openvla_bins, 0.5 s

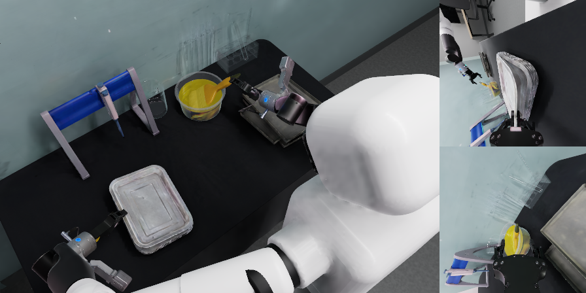R 68 -203 1267, -55 -38 74, 62 40 67, 68. L -287 201 1098, 44 -36 82, -48 68 55, 6. Camera 1103, 0 -54 -84

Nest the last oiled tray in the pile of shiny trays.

128 128 128 128 128 128 255 114 136 125 128 127 128 78
